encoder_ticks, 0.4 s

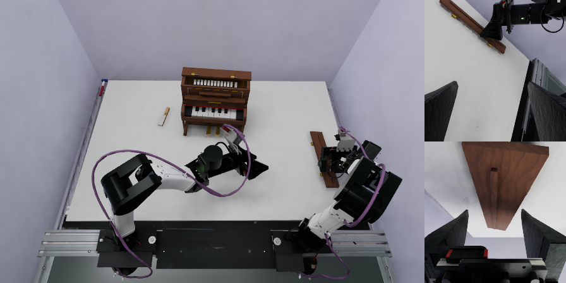R joints -39 95 40 0 -30 -33, 310 -470 32, 71 6 -71, -7 100 1, 82. L joints -57 106 50 53 11 -34, 241 -151 172, 38 -92 -4, -76 -33 56, 81. Camera -159 19 971, 51 -1 -86, 1 -100 1
1608,3124,2508,2046,1710,1676,82,1396,3251,2617,2652,2178,1662,81

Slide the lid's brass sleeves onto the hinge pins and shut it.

1618,3140,2478,2093,1724,1693,83,1396,3251,2617,2652,2178,1662,81
